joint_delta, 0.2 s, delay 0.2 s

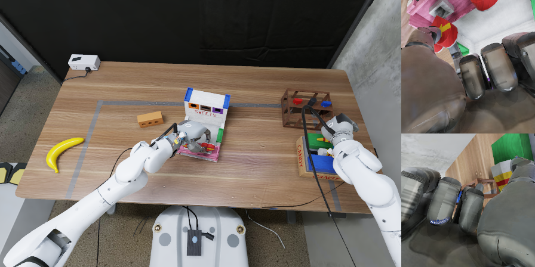R joints -69 -55 10 -116 -87 17 48, 514 -517 148, 10 -83 -55, -99 -6 -8, 53, tips -68 -134 231, -66 -199 232, -28 -145 132, -7 -147 129, 13 -153 122. L joints 37 41 45 -112 36 14 -26, 505 -23 80, -5 -26 -96, 98 -21 0, 13, tips -63 156 215, -64 178 217, -33 152 123, -12 153 120, 8 159 113. Camera 157 1 848, 46 0 -89, 1 -100 0

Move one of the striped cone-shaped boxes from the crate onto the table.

R500504496509493494491499 L506498503503509502511487t500500500
